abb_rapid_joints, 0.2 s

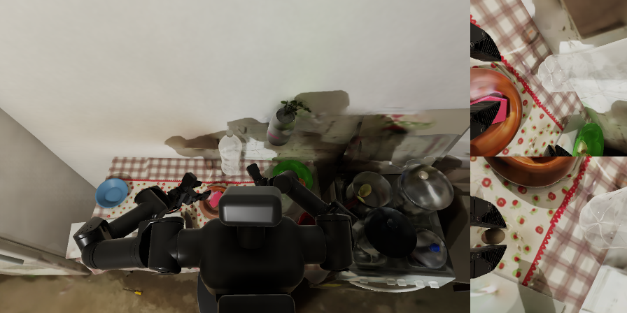R joints -23 -27 46 -101 -76 64 -50, 376 -62 62, 32 15 -94, 44 -90 1, 23. L joints -7 67 -45 -115 46 20 -1, 382 187 120, 51 -51 -69, -71 -70 0, 55. Camera -155 39 1399, 49 -1 -87, -2 -100 -1
T_ROB_R: MoveAbsJ [-22.7,-26.6,45.7,-100.7,-76.5,64.4,-50.1], vmax, fine, tool0;
T_ROB_R: g_MoveTo 23.0;
T_ROB_L: MoveAbsJ [-7.2,66.9,-45.4,-114.7,46.3,20.5,-0.6], vmax, fine, tool0;
T_ROB_L: g_MoveTo 54.5;

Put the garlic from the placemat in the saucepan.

T_ROB_R: MoveAbsJ [-17.2,-30.8,40.5,-107.1,-79.4,60.8,-55.1], vmax, fine, tool0;
T_ROB_R: g_MoveTo 0.0;
T_ROB_L: g_MoveTo 55.0;
